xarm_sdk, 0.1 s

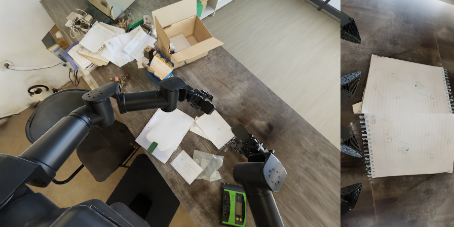R 529 -273 65, 40 6 -92, 85 -40 34, 49. L 615 -35 71, 37 -46 -81, -87 14 -48, 53. Camera 251 -11 813, 26 17 -95, 53 -85 0
right.set_servo_cartesian([529.4, -272.7, 64.6, 159.5, -12.2, 69.6])
right.set_gripper_position(444)
left.set_servo_cartesian([614.5, -35.2, 70.8, -149.3, -20.2, -110.9])
left.set_gripper_position(479)

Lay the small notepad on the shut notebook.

right.set_servo_cartesian([525.4, -266.8, 36.2, 160.3, -11.9, 69.4])
right.set_gripper_position(446)
left.set_servo_cartesian([611.2, -36.3, 40.7, -150.1, -20.0, -110.6])
left.set_gripper_position(471)
